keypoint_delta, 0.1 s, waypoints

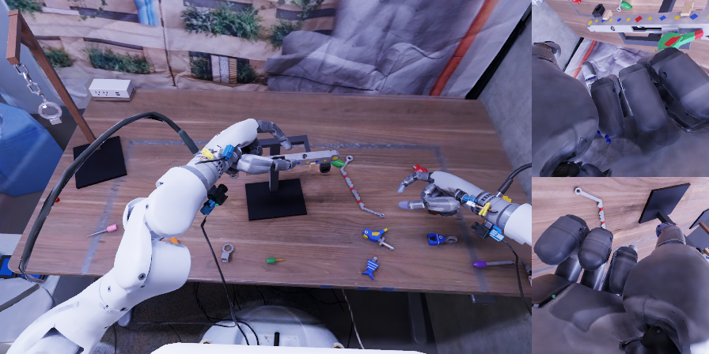R 328 697 434, -75 66 2, -23 -24 -94, 38, tips -52 -140 241, -48 -186 240, -19 -135 143, 4 -133 146, 21 -137 140. L 44 513 417, 70 71 5, -19 11 98, 31, tips -81 146 216, -81 186 217, -35 141 113, -14 141 110, 7 145 107. Camera 881, 0 81 58, 100 0 0

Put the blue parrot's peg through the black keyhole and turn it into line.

R499499501502502503501500494t501499500i500500500r500500500 L540515494499500506501500498t500501500i500499500l500500500
